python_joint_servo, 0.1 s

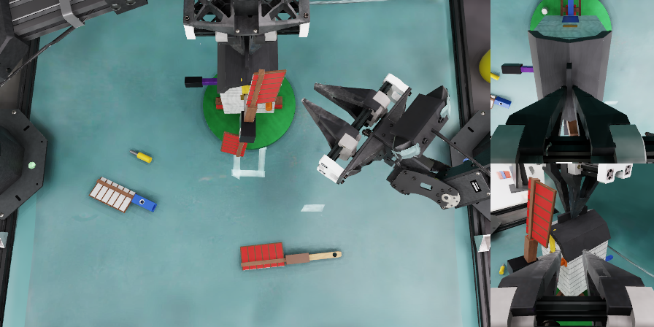R joints 18 -8 52 -109 61 136, 50 -94 233, 62 78 -9, 78 -62 -1, 20. L joints 16 26 -35 -1 98 -75, 126 -1 230, 0 -1 -100, 2 -100 1, 5. Camera -165 -11 786, 22 2 -98, 1 -100 -2
right.servo_j([0.310, -0.147, 0.905, -1.897, 1.070, 2.371])
right.gripper.move(0.020)
left.servo_j([0.279, 0.445, -0.610, -0.020, 1.708, -1.313])
left.gripper.move(0.005)

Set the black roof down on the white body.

right.gripper.move(0.021)
left.servo_j([0.276, 0.447, -0.612, -0.022, 1.708, -1.315])
left.gripper.move(0.016)
